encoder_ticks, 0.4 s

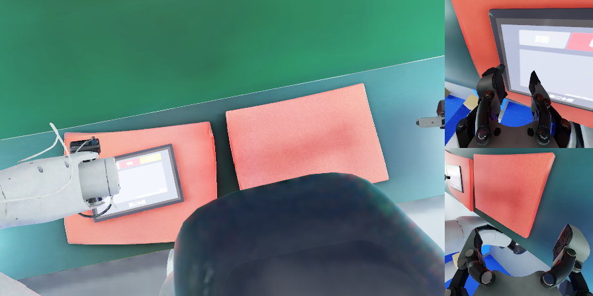R joints -154 -18 155 -88 30 -32 77, 289 -480 175, 28 62 -74, 22 -79 -58, 121. L joints 143 53 -105 -120 -59 42 -12, 275 338 51, 0 28 -96, 2 -96 -28, 37. Camera 188 27 958, 15 -3 -99, -19 -98 0
301,1847,3807,1047,2386,1688,2921,121,3677,2654,854,681,1373,2528,1917,37

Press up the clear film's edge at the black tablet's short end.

301,1847,3807,1047,2386,1688,2921,121,3587,2551,992,713,1472,2251,1860,48
